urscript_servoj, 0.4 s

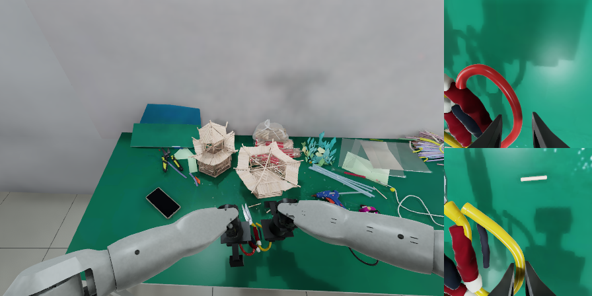R joints -48 -41 90 90 -124 -33 -51, 479 -121 83, 4 9 -99, 10 -99 -9, 10. L joints 37 31 -77 -88 -58 -28 57, 466 -3 85, 5 -21 -98, -1 98 -21, 28. Torso joints -133. Base. Camera 159 59 909, 69 0 -73, 0 -100 0
servoj([-0.8424, -0.7212, 1.5670, 1.5638, -2.1604, -0.5791, -0.8904]) # right
rq_move(225) # right
servoj([0.6479, 0.5394, -1.3415, -1.5335, -1.0104, -0.4883, 0.9923]) # left
rq_move(177) # left
set_torso([-0.133])
set_base([0.000, 0.000, 0.0000])

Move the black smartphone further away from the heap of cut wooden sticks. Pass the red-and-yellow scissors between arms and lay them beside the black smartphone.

rq_move(255) # right
servoj([0.6431, 0.5344, -1.3433, -1.5168, -1.0228, -0.4882, 0.9676]) # left
rq_move(255) # left
set_base([0.000, 0.000, -0.0007])
